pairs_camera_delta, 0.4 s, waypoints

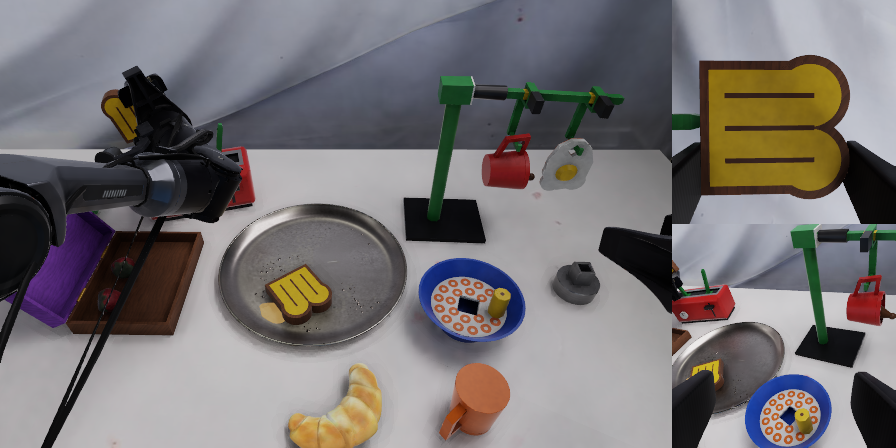R 249 10 356, -47 -31 82, 88 -12 46, 75. L -259 -158 630, -54 -52 66, -21 -67 -71, 73. Camera 497, -1 -73 -68

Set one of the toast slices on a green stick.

R: position x=+0 y=+0 z=+0 rotation rx=-0.1 ry=+0.0 rz=+0.1 grip=+1 | L: position x=+1 y=+9 z=+9 rotation rx=+0.2 ry=-0.2 rz=-0.3 grip=-41
